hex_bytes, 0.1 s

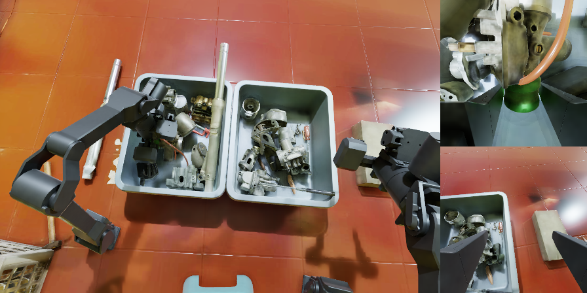R 342 506 173, 16 67 73, 98 0 -22, 85. L -207 736 268, -2 100 -3, -8 -3 -100, 40. Camera 784, 1 95 32, 100 -1 0

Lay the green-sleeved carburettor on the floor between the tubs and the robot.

80080080080080080001D7FC80E7AF8088037FFFFF
